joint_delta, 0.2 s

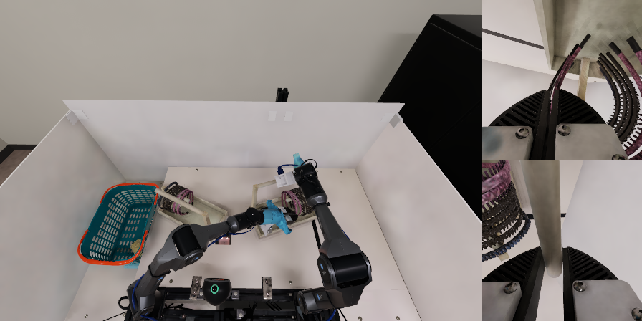R joints 9 91 -85 -24 58 -84, 429 -295 241, 57 -25 -78, 82 28 50, 17. L joints -57 130 -94 98 -13 80, 308 -275 97, 27 -82 -51, 91 39 -14, 3. Camera -61 -38 923, 64 0 -77, 1 -100 1

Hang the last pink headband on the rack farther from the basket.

R500500500500500500483 L494500503488508507497
